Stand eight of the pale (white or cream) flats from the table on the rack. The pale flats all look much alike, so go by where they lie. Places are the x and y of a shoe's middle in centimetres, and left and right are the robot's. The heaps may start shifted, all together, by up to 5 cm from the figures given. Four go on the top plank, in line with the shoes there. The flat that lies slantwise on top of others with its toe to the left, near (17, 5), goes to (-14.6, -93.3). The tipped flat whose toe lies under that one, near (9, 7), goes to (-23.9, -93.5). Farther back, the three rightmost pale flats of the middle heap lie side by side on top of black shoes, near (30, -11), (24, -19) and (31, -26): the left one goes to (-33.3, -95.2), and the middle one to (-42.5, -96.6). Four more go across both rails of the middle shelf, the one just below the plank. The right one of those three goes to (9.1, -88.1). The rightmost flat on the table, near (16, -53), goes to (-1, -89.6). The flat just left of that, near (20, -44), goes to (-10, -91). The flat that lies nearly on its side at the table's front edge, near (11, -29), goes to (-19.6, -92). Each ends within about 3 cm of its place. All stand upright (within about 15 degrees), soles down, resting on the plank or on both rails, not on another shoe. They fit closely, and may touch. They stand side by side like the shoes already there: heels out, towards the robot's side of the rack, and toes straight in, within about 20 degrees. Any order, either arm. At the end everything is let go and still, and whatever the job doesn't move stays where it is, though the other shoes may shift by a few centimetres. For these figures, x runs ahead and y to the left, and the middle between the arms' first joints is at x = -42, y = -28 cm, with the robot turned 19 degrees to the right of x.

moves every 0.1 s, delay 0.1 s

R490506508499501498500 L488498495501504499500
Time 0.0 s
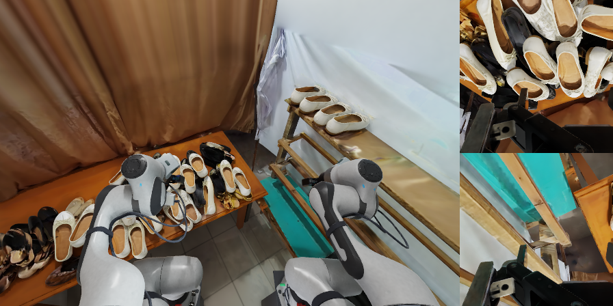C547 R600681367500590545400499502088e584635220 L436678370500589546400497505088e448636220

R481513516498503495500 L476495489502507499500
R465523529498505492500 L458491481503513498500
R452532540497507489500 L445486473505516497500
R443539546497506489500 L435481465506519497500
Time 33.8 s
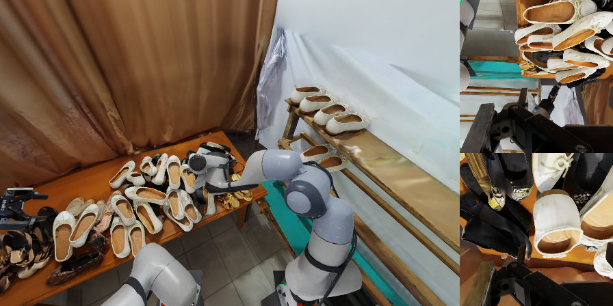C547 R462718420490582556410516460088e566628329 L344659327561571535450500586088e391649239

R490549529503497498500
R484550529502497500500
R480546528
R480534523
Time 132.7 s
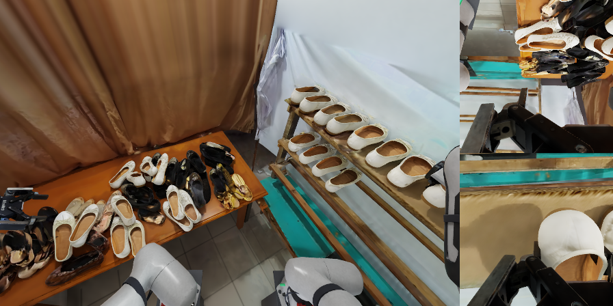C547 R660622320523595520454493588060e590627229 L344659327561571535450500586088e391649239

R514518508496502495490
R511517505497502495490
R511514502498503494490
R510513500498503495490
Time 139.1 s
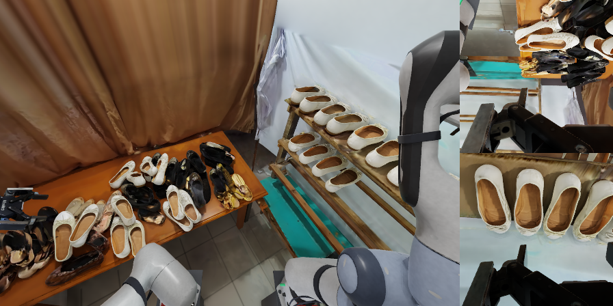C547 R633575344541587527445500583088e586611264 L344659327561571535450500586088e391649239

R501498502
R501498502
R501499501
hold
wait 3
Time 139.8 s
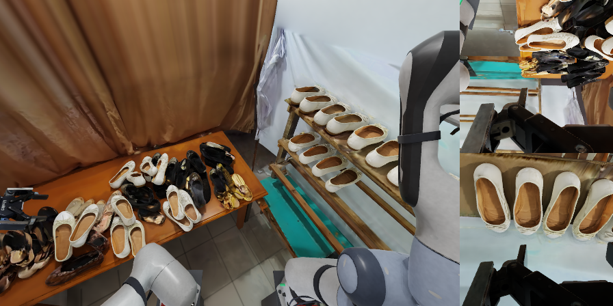C547 R633574345541587527445500583088e586611264 L344659327561571535450500586088e391649239

hold
hold
hold
hold
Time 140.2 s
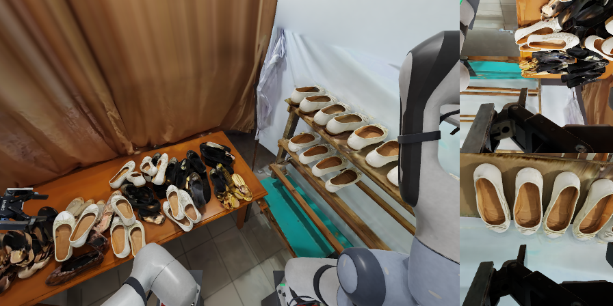C547 R633574345541587527445500583088e586611264 L344659327561571535450500586088e391649239

done
